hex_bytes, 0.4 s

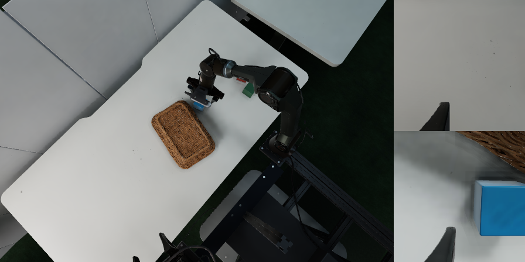R 27 922 358, -10 99 -14, -88 -2 47, 86. L -142 722 -202, -48 57 67, 77 -9 63, 97. Camera 1018, 0 98 21, 100 0 0

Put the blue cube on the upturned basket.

7C485AA1E8087F183C23E800800800800800800004
